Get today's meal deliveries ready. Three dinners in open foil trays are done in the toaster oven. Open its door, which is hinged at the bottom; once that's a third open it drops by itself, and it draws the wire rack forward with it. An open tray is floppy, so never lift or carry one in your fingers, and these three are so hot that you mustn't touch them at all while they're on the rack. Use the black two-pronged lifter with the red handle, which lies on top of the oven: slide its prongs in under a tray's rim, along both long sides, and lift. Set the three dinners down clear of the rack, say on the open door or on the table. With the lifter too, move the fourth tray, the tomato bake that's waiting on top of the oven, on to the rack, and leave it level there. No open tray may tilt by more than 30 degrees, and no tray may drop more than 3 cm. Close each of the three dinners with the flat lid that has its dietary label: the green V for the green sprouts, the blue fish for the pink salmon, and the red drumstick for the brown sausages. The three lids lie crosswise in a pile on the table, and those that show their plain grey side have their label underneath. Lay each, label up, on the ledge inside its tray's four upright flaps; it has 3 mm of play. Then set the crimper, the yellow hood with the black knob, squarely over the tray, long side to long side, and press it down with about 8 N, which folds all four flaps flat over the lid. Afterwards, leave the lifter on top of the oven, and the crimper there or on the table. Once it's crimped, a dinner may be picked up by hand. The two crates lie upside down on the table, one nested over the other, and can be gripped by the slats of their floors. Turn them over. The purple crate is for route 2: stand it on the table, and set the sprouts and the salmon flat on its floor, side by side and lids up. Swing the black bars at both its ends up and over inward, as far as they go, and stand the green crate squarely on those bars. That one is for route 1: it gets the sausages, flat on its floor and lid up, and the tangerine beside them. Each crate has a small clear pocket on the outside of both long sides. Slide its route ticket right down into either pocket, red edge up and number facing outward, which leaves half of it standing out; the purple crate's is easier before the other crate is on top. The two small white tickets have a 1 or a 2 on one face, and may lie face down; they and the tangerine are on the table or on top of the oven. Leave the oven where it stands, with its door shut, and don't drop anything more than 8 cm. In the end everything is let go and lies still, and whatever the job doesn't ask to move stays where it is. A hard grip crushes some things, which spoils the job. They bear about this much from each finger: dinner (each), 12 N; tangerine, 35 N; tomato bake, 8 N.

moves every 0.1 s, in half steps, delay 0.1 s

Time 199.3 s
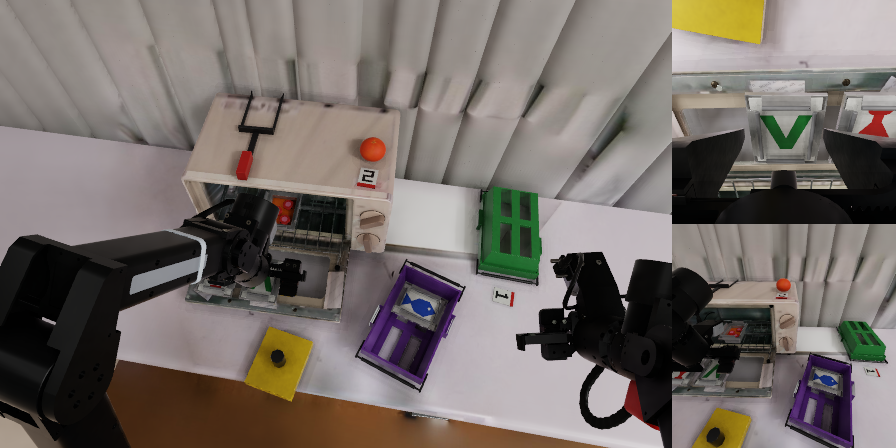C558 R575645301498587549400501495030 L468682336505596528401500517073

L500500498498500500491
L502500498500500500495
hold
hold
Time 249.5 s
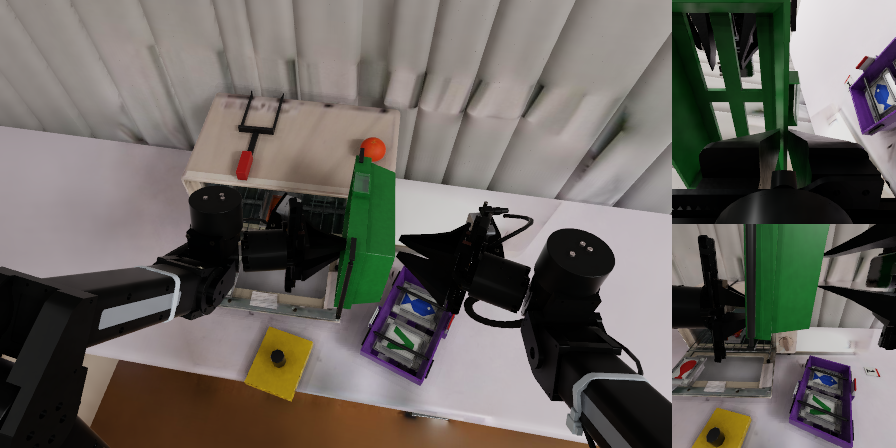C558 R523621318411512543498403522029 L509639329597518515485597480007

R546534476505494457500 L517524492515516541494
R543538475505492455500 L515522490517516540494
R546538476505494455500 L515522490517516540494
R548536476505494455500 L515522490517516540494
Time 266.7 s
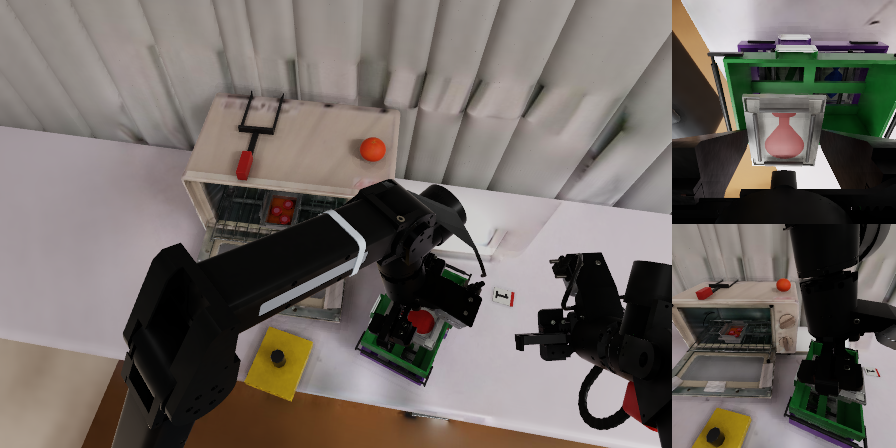C558 R575646301499587550400501495030 L531660310524596487547500588066

hold
L498520500
L498540502
L498550504500498502500
L501542508
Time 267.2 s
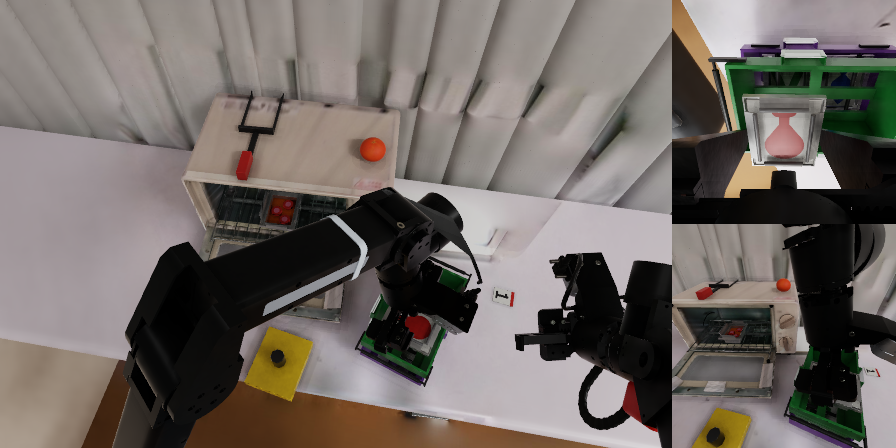C558 R575646301499587550400501495030 L530665309523596486547502588066

L499534508
L497528508
L497520508
L499516506
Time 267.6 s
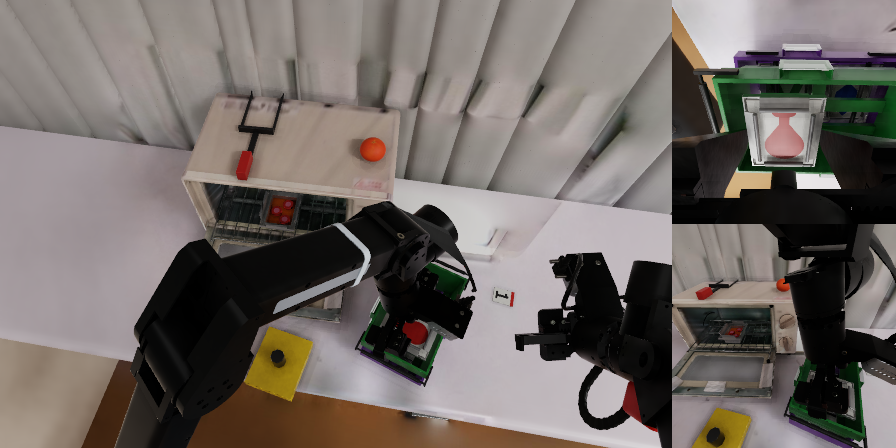C558 R575646301499587550400501495030 L530671310523596486547502588066

L499516506
L499518506
L499518506
L498518504
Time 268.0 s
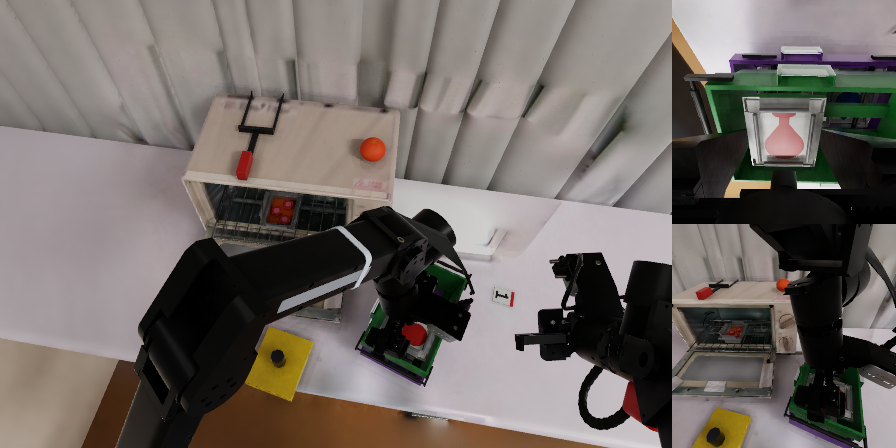C558 R575646301499587550400501495030 L531674310523596486547502588066

L497514504
L497508504
L499504506
L498502504
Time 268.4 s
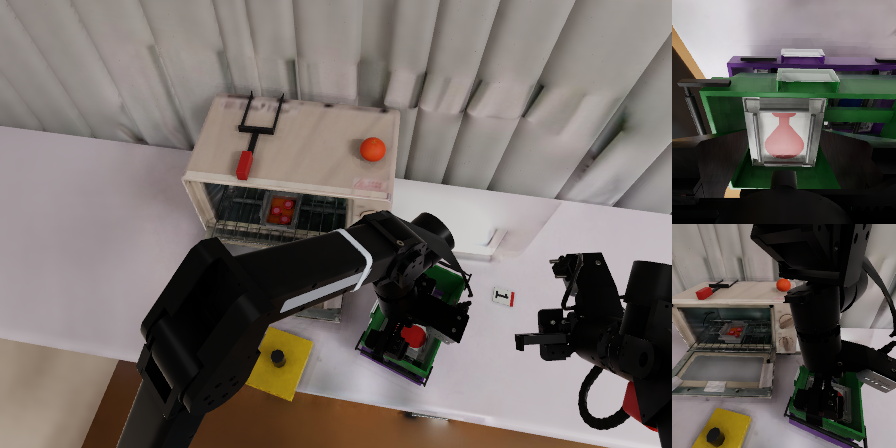C558 R575646301499587550400501495030 L531676310523596486547502588066

L497502506
L497502504
L498502504
hold
hold
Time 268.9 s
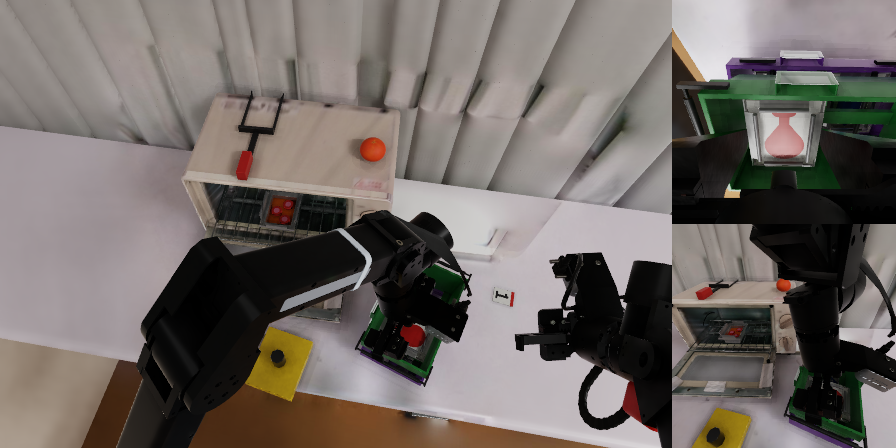C558 R575646301499587550400501495030 L530676310523596486546502589066

L498500502500498502504
hold
hold
hold
hold
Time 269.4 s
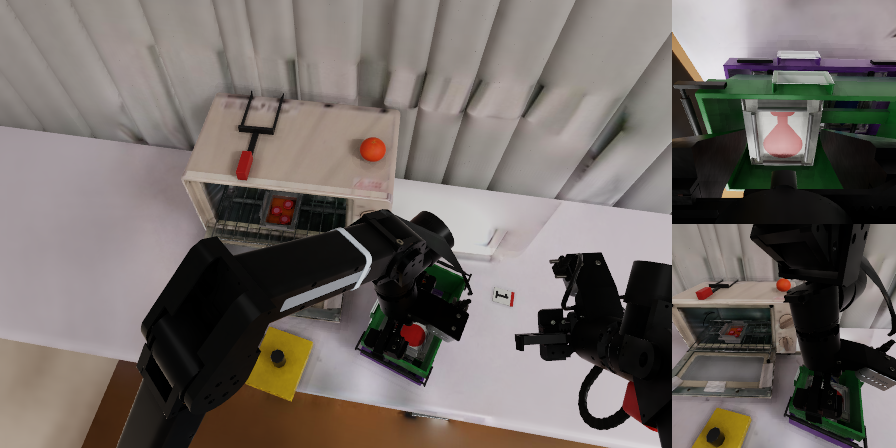C558 R575646301499587550400501495030 L531676311523596487546501589069

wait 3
L500476500
L500454500
L498432500
L494422501500498498500
L492432497500496500500
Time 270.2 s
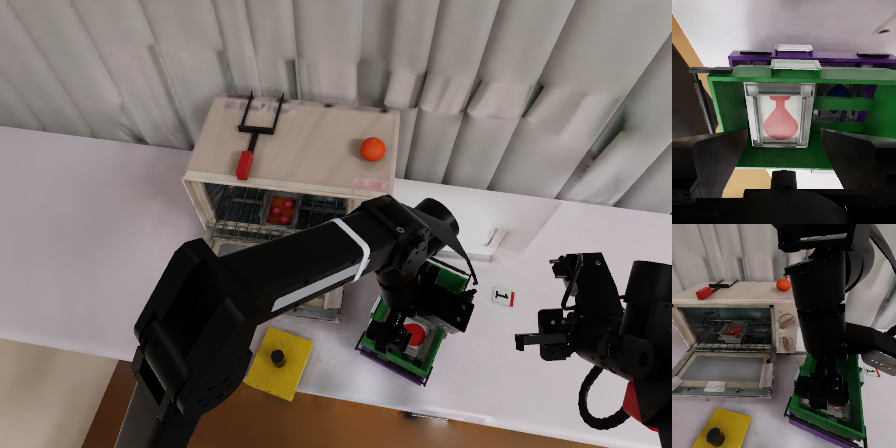C558 R575646301499587550400501495030 L531667312523596488545500589069

L471460508500480500500
L452482516500466498500
L443492527500456496500
L449490530503454494500
